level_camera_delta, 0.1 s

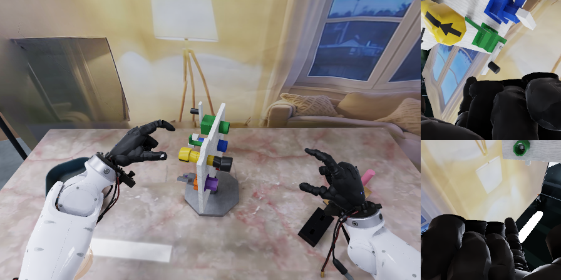R 243 453 353, -96 -1 26, -20 68 -71, 60, tips -33 -114 184, -29 -190 189, -18 -134 104, -4 -136 98, 14 -135 95. L -109 425 410, 98 -10 -15, 12 -24 96, 59, tips -11 114 201, -5 191 190, 1 131 108, 14 131 99, 30 132 94. Camera 720, 0 71 71, 100 0 0

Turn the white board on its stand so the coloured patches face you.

R502500500500501501501t501500500i501501500l500500500 L502490495514496511502i501499500
